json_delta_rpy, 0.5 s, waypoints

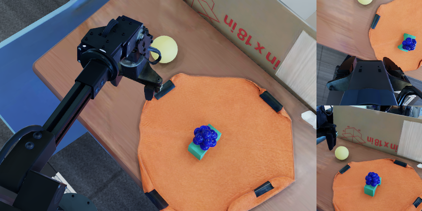R 221 89 157, 0 0 -100, 38 -92 0, 56. Camera 24 -183 835, 27 29 -92, 73 -68 0

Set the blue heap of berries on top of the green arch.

{"arm": {"position": {"x": -1.9, "y": 1.1, "z": 0.2}, "rotation": {"roll": -0.2, "pitch": 0.4, "yaw": 0.3}}}
